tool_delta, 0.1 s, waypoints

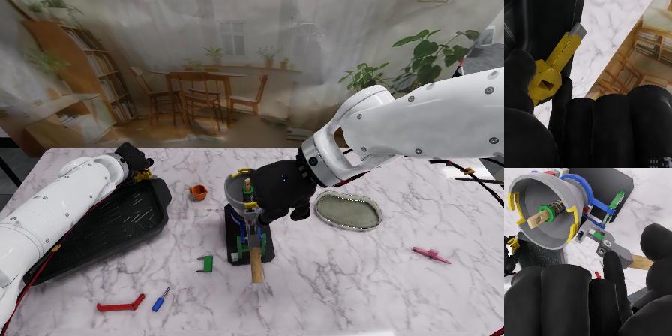R 60 448 292, 22 97 -1, 97 -22 -11, 31, tips -20 -127 187, -4 -172 196, -24 -135 99, -2 -129 88, 10 -129 84. L -361 637 557, -14 99 9, 11 -8 99, 28, tips -15 136 198, -2 168 189, -23 135 90, -9 132 79, 7 126 76. Camera 705, 0 73 68, 100 -1 0

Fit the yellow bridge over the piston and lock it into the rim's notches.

R500500500501499500502t501499500i500501500r500500500 L502502480499500500486t500500500i500500500
